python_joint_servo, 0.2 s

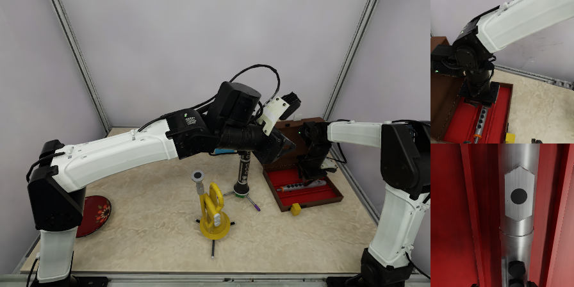R joints 10 109 77 -56 -1 90, 351 -335 44, 4 2 -100, -98 -18 -4, 33. L joints -70 116 122 -28 0 0, 212 -160 347, 33 -87 -37, -93 -36 1, 36. Camera -170 7 659, 77 0 -64, 0 -100 0
right.servo_j([0.178, 1.895, 1.347, -0.971, -0.009, 1.570])
right.gripper.move(0.033)
left.servo_j([-1.214, 2.031, 2.137, -0.490, -0.008, -0.007])
left.gripper.move(0.036)

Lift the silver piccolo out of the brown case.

right.servo_j([0.177, 1.934, 1.323, -0.951, -0.011, 1.561])
right.gripper.move(0.032)
